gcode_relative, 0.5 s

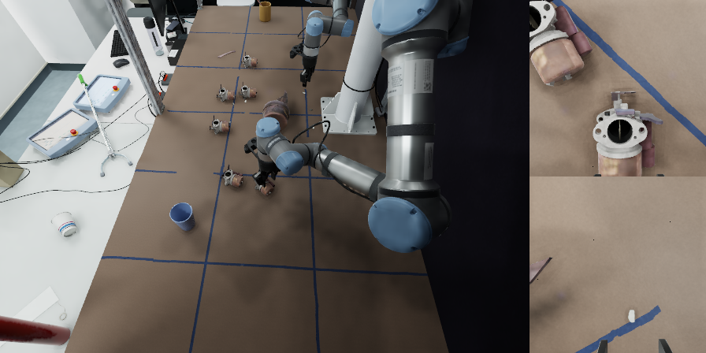R 203 -173 76, 0 0 -100, -49 -87 0, 49. L 387 478 81, 0 0 -100, -74 -67 0, 51. Camera 364 1093 1017, 3 -56 -83, -100 -4 -1

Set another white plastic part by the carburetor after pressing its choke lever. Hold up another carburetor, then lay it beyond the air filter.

T1 G91 G1 X0.9 Y-0.7 Z-17.6 A0.1 B0.0 C0.0 S21.4
T2 G91 G1 X0.0 Y-0.6 Z-17.3 A0.0 B0.0 C0.0 S88.6
